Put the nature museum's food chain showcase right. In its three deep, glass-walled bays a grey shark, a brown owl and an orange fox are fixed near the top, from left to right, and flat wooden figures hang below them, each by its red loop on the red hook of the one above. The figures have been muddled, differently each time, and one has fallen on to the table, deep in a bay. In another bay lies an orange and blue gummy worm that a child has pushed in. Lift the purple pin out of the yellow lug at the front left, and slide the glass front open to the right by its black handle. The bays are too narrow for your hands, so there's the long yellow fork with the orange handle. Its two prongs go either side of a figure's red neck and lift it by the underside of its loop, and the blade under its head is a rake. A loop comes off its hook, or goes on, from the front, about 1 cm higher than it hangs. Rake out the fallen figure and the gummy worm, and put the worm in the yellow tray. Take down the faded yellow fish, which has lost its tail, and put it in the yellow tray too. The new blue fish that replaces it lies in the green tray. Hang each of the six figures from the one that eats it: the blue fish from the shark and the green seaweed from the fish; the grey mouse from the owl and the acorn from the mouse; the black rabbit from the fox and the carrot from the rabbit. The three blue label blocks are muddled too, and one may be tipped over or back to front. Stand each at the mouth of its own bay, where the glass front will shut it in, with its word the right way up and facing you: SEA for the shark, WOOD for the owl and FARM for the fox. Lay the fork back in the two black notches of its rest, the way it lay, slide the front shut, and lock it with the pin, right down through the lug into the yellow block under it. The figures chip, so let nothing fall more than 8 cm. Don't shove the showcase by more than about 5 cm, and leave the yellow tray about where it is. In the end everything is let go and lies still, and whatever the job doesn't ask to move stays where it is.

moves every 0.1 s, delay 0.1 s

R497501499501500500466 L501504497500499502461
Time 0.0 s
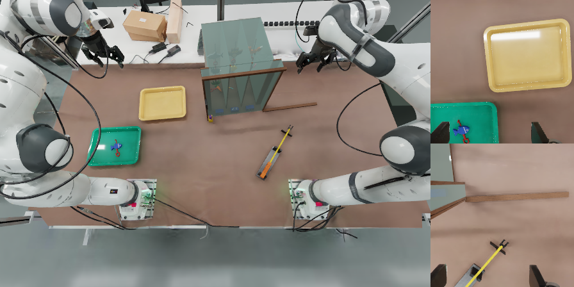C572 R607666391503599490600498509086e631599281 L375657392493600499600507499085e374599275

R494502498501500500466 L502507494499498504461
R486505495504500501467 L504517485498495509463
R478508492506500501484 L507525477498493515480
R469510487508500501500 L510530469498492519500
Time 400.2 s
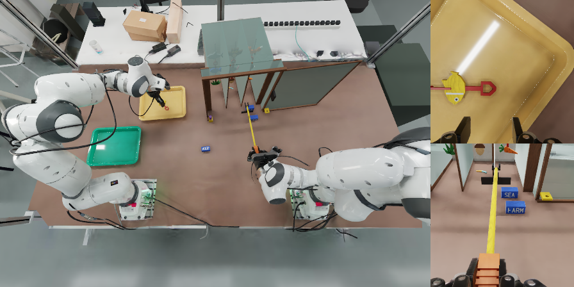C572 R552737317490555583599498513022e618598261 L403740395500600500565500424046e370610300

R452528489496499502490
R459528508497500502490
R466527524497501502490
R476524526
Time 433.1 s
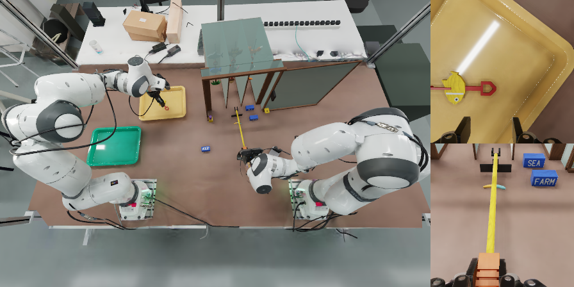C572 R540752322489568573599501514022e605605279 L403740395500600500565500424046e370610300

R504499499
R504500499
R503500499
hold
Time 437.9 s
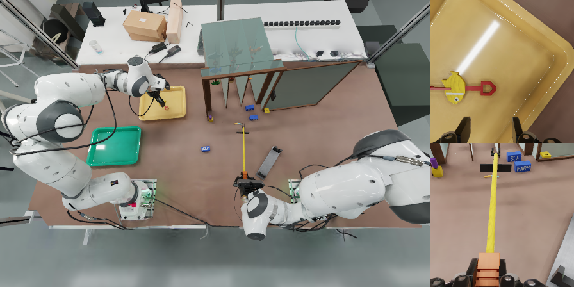C572 R535736280500565576600503497022e606601261 L403740395500600500565500424046e370610300

R499500500497500496490
R499500499497500496490
R499500499497500497490
R499500498497500497490
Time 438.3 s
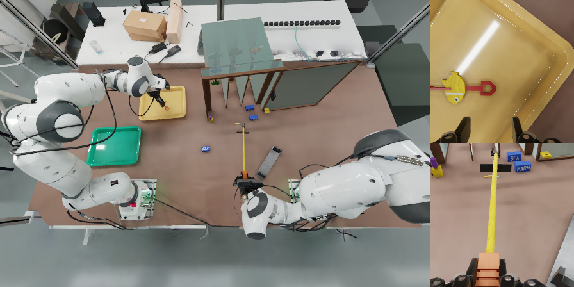C572 R535736281500566575600503497022e606601261 L403740395500600500565500424046e370610300

R498500499498500497490
R497499499
R496499498e501500497
R497499498e500500497
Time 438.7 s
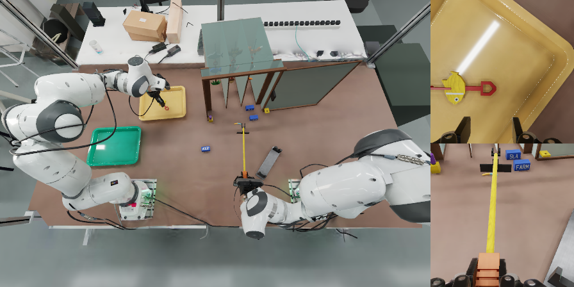C572 R535737281502567574600500497022e606601262 L403740395500600500565500424046e370610300

R498500499
hold
hold
hold
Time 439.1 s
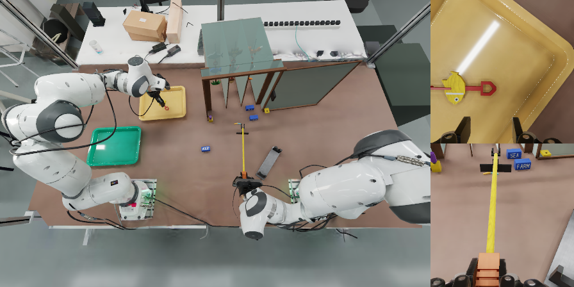C572 R535736280502567574600499497022e606601261 L403740395500600500565500424046e370610300

hold
hold
hold
R501500506500498501490
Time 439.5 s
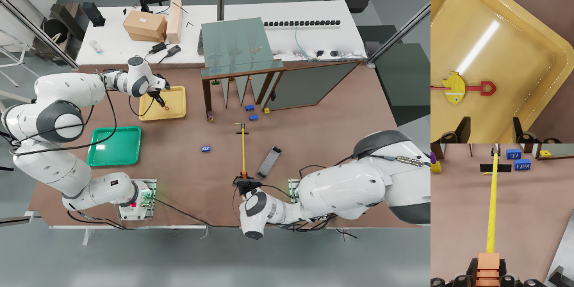C572 R535736280503567574600499497022e606601261 L403740395500600500565500424046e370610300

R501500512500496501490
R508501526500492501490
R515502539500490500490
R517501539502490500490
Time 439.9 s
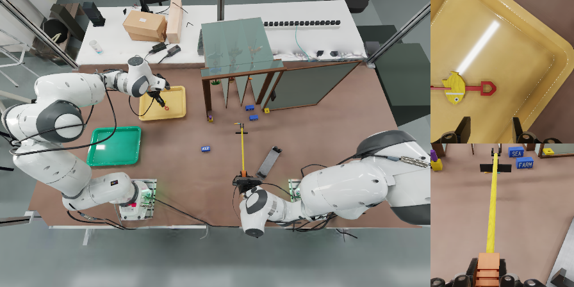C572 R534737283501569573600500499022e608601260 L403740395500600500565500424046e370610300

R520501543502489500490
R520501543503488501490
R521503545502487501490
R518508545502490500490
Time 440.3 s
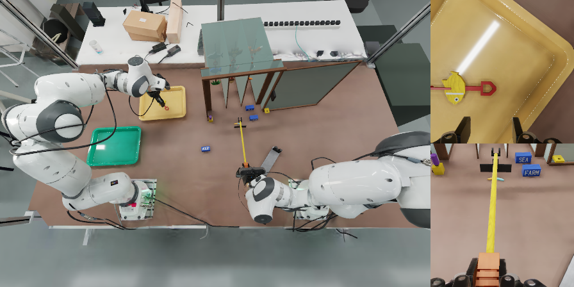C572 R539737296493568573600501509022e615598258 L403740395500600500565500424046e370610300

R513513544501493500490
R506518540501496500490
R501523537
R500524523
